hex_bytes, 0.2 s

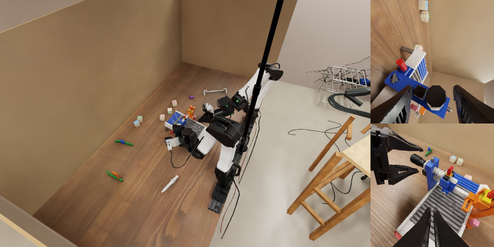R 87 887 886, -90 44 -2, -9 -14 99, 5. L -57 909 830, -49 22 85, -21 -97 13, 53. Camera 1046, 0 72 70, 100 0 0

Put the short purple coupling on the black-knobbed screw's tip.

800800800800800800F308067FD7FD7F87FD7FF675
